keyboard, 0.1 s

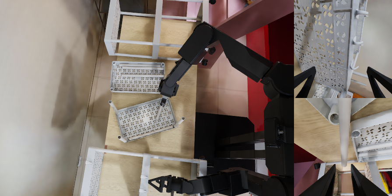R 133 1181 397, 16 87 47, -94 -1 33, 29. L 40 1095 -115, -92 38 10, -38 -92 3, 99. Camera 1285, 0 97 26, 100 0 0

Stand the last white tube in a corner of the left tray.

R> f2 z2
